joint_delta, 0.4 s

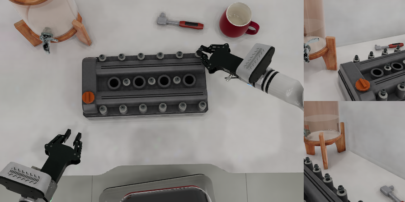R joints 14 109 -84 -60 -88 -52 93, 458 -161 118, 61 63 -48, 72 -69 1, 12. L joints 43 -86 125 122 126 8 -145, 251 204 161, 76 -34 -55, -41 -91 -1, 22. Camera 160 12 972, 20 -2 -98, -10 -99 0

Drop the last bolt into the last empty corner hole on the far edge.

R502503503517507498481488 L500500500500500500500501
